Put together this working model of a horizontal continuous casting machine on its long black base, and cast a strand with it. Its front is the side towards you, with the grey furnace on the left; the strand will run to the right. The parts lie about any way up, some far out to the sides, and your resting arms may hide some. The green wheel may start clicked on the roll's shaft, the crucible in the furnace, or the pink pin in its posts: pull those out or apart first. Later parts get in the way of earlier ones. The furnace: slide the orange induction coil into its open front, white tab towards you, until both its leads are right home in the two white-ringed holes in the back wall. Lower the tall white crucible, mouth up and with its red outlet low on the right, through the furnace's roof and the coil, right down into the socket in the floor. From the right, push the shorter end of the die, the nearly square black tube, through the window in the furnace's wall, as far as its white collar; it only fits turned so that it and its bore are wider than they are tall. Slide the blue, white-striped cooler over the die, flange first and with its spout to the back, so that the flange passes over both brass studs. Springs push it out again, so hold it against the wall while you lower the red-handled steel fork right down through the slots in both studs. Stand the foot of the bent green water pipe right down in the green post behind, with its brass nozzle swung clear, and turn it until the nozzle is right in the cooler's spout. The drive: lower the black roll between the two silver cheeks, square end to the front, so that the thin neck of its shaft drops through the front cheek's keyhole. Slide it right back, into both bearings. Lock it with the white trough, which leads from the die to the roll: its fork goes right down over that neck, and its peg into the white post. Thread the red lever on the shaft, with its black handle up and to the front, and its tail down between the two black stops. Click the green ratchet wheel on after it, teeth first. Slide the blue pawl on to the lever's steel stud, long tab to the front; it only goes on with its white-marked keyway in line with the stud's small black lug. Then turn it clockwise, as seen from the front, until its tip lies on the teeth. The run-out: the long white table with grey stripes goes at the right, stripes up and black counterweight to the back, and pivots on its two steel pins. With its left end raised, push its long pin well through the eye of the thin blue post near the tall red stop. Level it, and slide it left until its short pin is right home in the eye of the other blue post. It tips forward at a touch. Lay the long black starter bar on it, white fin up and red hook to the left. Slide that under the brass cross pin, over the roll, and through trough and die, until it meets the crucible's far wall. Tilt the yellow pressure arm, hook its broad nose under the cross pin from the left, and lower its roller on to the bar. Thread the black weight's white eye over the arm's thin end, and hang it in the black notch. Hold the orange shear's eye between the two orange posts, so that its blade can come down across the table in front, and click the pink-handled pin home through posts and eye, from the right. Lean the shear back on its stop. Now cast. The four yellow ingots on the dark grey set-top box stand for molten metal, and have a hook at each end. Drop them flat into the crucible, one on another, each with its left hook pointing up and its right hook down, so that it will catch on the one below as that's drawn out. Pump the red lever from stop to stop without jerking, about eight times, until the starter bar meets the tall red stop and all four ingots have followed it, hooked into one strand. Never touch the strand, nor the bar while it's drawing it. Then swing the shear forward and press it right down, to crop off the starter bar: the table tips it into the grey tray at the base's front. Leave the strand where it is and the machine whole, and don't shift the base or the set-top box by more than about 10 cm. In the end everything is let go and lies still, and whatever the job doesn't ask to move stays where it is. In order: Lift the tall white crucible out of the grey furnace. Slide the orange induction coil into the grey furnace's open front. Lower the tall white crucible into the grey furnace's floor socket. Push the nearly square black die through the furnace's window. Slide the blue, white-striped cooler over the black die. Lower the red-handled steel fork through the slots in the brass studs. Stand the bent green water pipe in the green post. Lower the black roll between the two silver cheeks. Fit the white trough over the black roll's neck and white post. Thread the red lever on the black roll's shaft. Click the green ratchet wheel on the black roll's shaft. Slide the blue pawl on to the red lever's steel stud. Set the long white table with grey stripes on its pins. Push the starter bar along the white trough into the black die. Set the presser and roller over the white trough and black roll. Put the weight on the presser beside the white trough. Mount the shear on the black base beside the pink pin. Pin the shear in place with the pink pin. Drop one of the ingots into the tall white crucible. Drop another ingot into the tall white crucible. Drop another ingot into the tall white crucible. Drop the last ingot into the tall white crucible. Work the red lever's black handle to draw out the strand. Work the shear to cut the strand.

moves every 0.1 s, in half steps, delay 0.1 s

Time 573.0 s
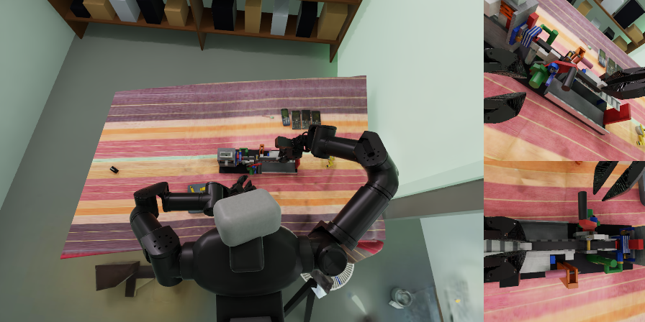C572 R542796347463593501503500600012e600671299 L503800321536567565553542426022e402730277

R500500500500500500489
R498500501500500500489
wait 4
R490498500
R480498500
R477500500
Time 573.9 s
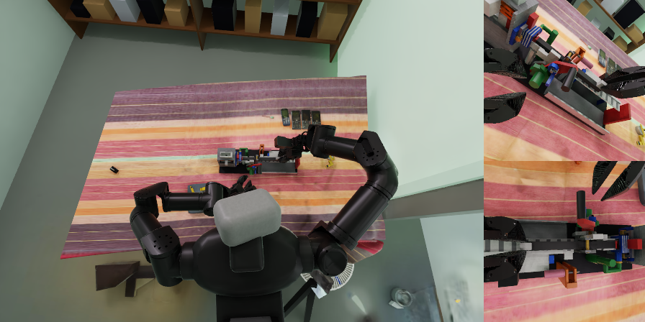C572 R541796347463593501503501600012e599671299 L503800321536567565553542426022e402730277

R479500499
R479500499
R479500499
R482500499
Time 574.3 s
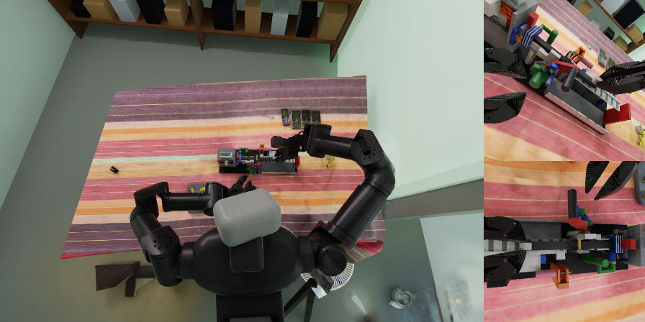C572 R537796347463593501503500600012e597671301 L503800321536567565553542426022e402730277

R484500499
R486500498
R487500500
R489500498
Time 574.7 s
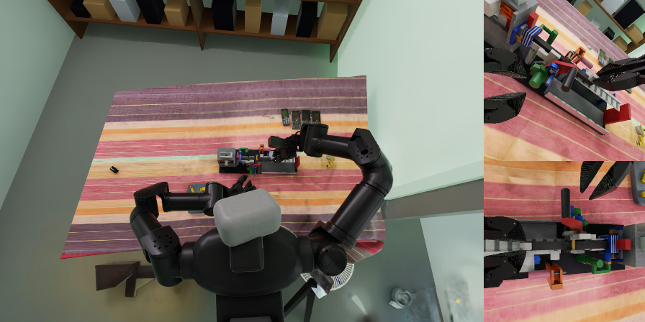C572 R534796347463593501503500600012e595671302 L503800321536567565553542426022e402730277

R489500498
R489500498
R492500499
R492500499
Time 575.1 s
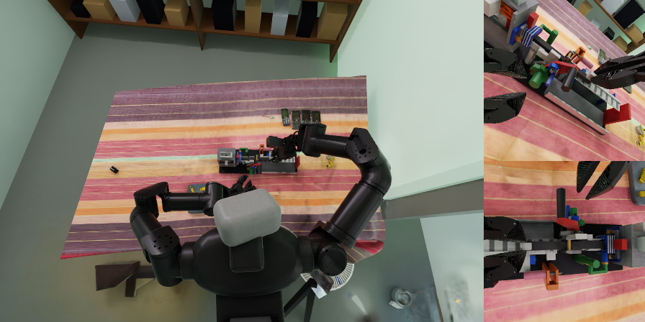C572 R532796347463593501503500600012e594671302 L503800321536567565553542426022e402730277

R490500500
R489500498
R490500500
R489500498
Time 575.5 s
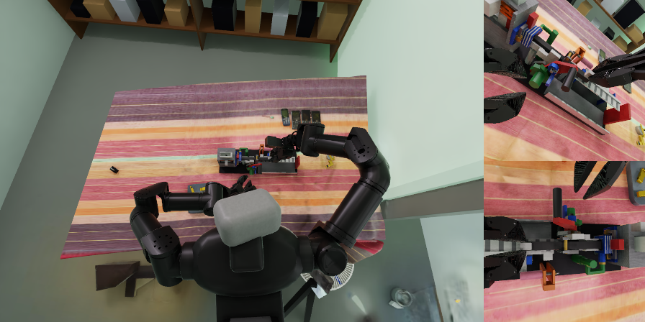C572 R531796347463593501503500600012e593671303 L503800321536567565553542426022e402730277

R489500498
R490500500
R493500500
R497500500
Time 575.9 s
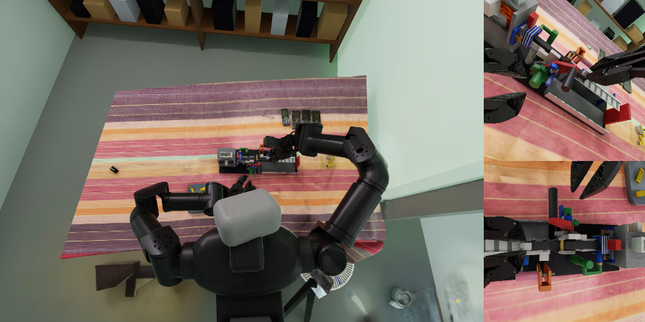C572 R529796347463593501503500600012e592671303 L503800321536567565553542426022e402730277

R499500498
R499500498
R499500498
hold
R490500500
R483500501
R480500500
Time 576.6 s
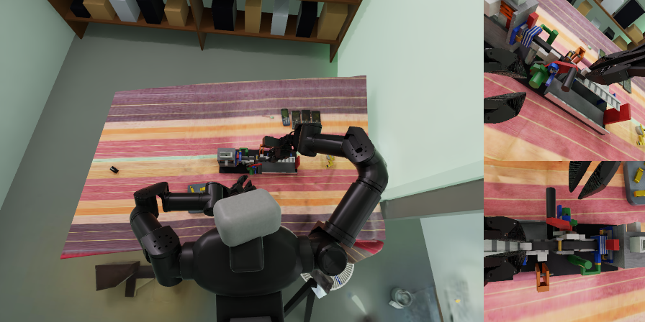C572 R527796347463593501503501600012e592672304 L503800321536567565553542426022e402730277

R483500501
R483500501
R484500502
R487500502
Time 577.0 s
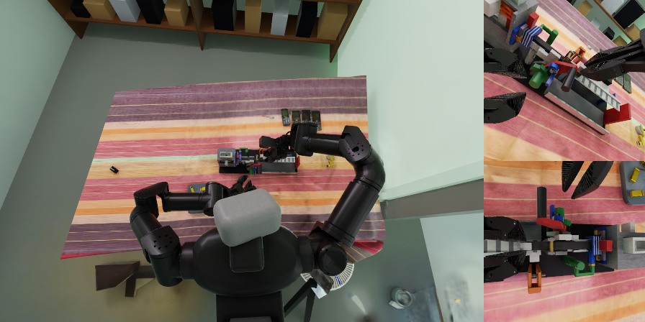C572 R524796347463593501503501600012e590672305 L503800321536567565553542426022e402730277

R488500501
R488500501
R488500501
R488500501
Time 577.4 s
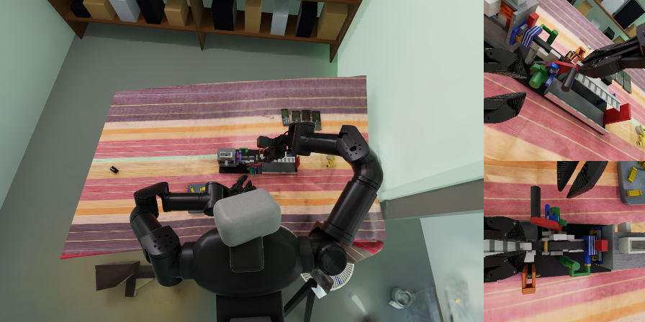C572 R522796347463593501503501600012e588672306 L503800321536567565553542426022e402730277

R490500500
R491500502
R491502502
R491502502
